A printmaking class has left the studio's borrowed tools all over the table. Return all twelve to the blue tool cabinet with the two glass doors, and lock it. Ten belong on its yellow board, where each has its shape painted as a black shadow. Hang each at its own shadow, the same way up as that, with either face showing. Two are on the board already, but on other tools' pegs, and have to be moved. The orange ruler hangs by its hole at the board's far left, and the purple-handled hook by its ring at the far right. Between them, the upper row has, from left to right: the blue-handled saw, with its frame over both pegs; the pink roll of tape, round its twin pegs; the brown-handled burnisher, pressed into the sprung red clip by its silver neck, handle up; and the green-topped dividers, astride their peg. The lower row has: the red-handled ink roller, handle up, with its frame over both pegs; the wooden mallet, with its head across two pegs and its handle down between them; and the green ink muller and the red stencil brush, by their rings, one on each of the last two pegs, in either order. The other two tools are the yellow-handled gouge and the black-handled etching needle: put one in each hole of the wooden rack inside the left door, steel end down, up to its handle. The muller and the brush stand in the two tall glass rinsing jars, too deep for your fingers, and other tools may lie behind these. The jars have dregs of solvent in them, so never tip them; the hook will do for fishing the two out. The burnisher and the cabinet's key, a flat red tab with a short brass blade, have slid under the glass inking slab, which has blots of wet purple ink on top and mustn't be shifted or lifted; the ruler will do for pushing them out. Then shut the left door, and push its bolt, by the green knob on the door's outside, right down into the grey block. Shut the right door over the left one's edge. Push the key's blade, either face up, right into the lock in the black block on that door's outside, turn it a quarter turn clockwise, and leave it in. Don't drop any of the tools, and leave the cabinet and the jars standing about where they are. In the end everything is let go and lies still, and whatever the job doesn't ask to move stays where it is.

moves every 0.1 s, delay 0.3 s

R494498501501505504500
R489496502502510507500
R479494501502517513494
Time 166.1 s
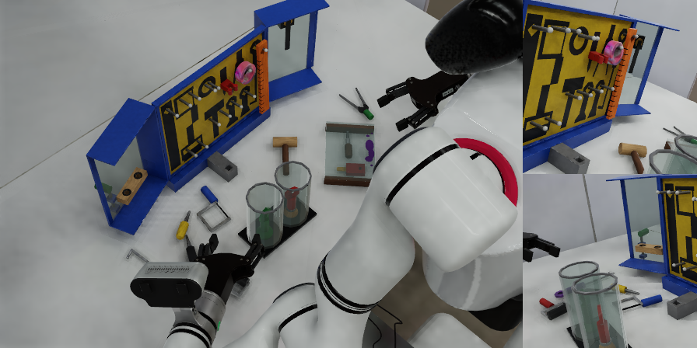C552 R556728461413533465467514594064e618680442 L488728397525532591595474482064e510677336

R471491503502523518494
R465488501498524520491
R464487506496527520494e540501457
R458485511489530516492e536497462
R453489513481530511495e527496469
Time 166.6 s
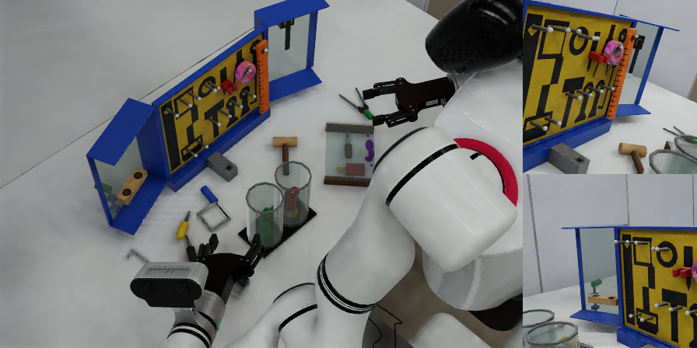C552 R543724462401511491491504600057e619683428 L488728397525532591595474482064e510677336

R453489514474528501500e526493466
R455493511469523492500e521492468
R464493509470519485500
R471494509472516481500
R477495510475514479500
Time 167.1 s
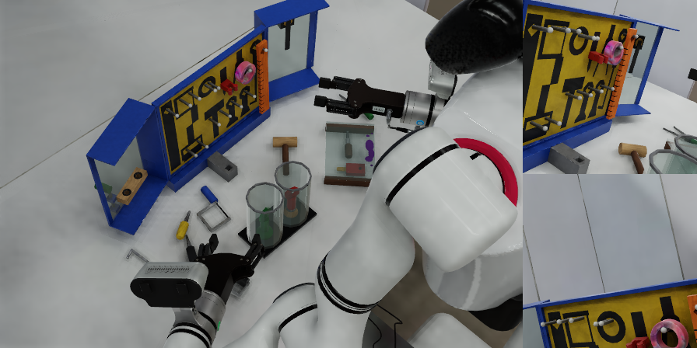C552 R519715465405504529529530591050e631683417 L488728397525532591595474482064e510677336

R477494506476512478500e466503578
R480495498480508481500e455500566
R483494493485505485500e452496548
R489493495495501494500
R496497498
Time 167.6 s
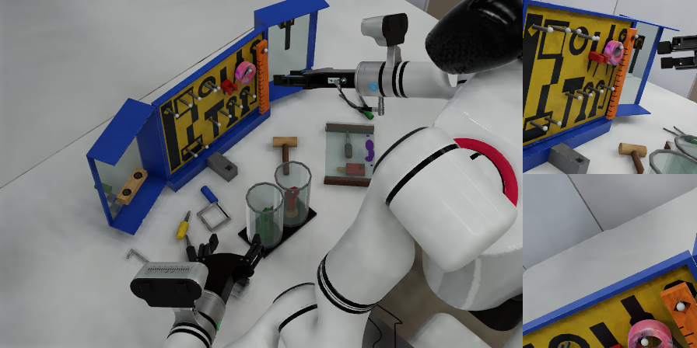C552 R508714470419543540558549565050e630682428 L488728397525532591595474482064e510677336

hold
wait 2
R493503507
R486506514
R482507516
R480508512500500502500e486491523
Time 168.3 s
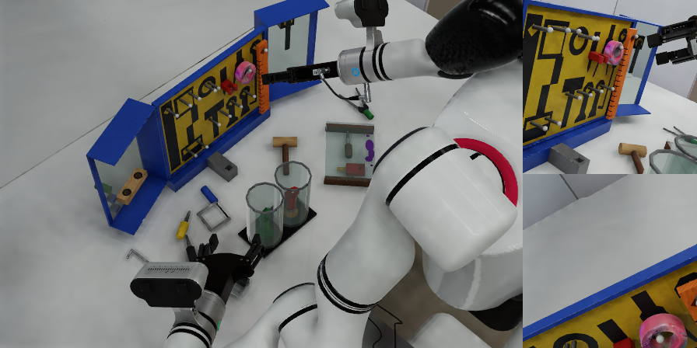C552 R504713470424553538564549559050e618681440 L488728397525532591595474482064e510677336

R483507509e488490523
R486505510503499500500
R487505507
R488505505
R492502502e493494510
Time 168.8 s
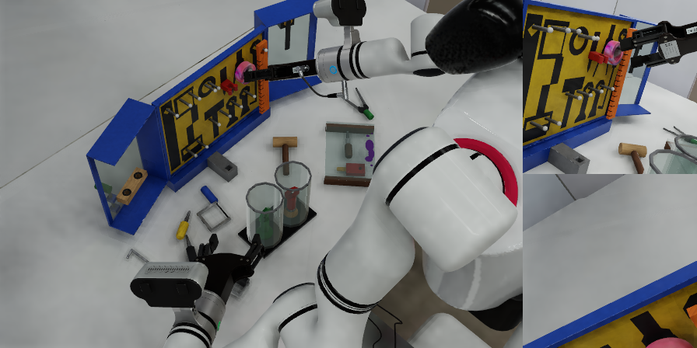C552 R496718476424553538564550558050e612678447 L488728397525532591595474482064e510677336

R497500500e497495509
R500498503502499499460
R501500503501500499460
R500499501500500500463
R499499501500500500463
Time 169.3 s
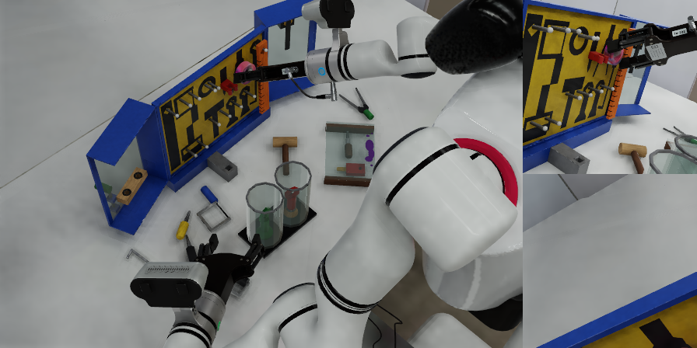C552 R493719477424552538564550559038e609677450 L488728397525532591595474482064e510677336

R499500501500500500463
R500500501
hold
R501496499
R502491498
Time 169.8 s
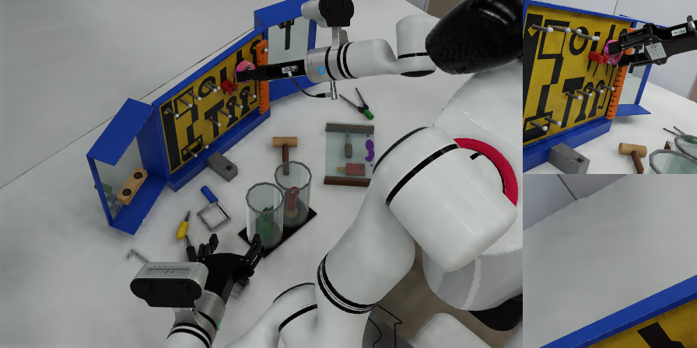C552 R493719477424552538564550559038e609676450 L488728397525532591595474482064e510677336

R506492495
R510496492e508498506
R512500490e509498506
R512498493
R512498492
R512499490501500499490
